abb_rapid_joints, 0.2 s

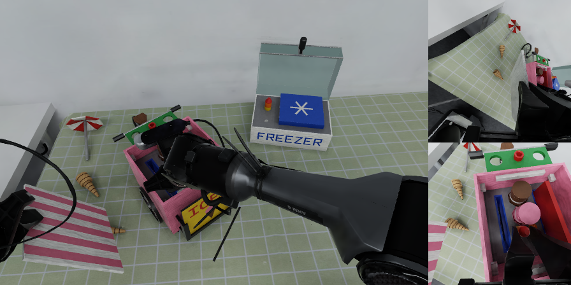R joints 57 122 -99 -27 46 44, 353 102 124, 48 24 -84, 45 -89 1, 28. L joints 15 38 -34 -17 49 -29, 206 305 225, 69 -3 -72, 51 -68 53, 5. Camera 17 9 606, 66 3 -75, 0 -100 -5
T_ROB_R: MoveAbsJ [57.2,121.8,-98.8,-26.8,45.6,43.6], vmax, fine, tool0;
T_ROB_R: g_MoveTo 28.2;
T_ROB_L: MoveAbsJ [15.4,37.9,-34.1,-16.5,48.6,-28.6], vmax, fine, tool0;
T_ROB_L: g_MoveTo 4.9;

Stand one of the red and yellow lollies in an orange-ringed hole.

T_ROB_R: MoveAbsJ [58.3,118.3,-97.6,-26.6,47.9,43.6], vmax, fine, tool0;
T_ROB_R: g_MoveTo 27.4;
T_ROB_L: g_MoveTo 0.0;
